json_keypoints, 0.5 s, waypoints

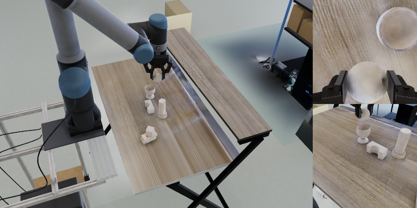R 377 98 86, -1 0 -100, -94 35 1, 39. Camera -12 -932 954, 25 68 -69, 94 -35 0
{"arm": {"points": [378.4, 98.2, 205.6, 404.4, 87.7, 85.3, 349.4, 108.4, 86.0]}}

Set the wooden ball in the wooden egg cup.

{"arm": {"points": [327.4, 64.3, 222.7, 336.0, 60.9, 102.7, 317.3, 68.0, 102.8]}}
